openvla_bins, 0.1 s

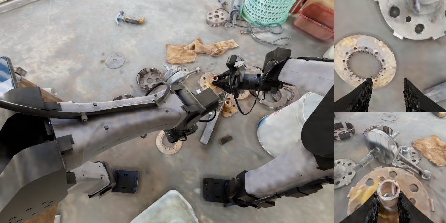R 192 -120 534, -80 -16 58, 42 -84 34, 23. L 42 83 512, 3 39 92, 90 -41 15, 42. Camera 554, -3 -38 -92

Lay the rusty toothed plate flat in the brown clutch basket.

128 128 128 128 128 128 0 128 128 129 128 128 128 110
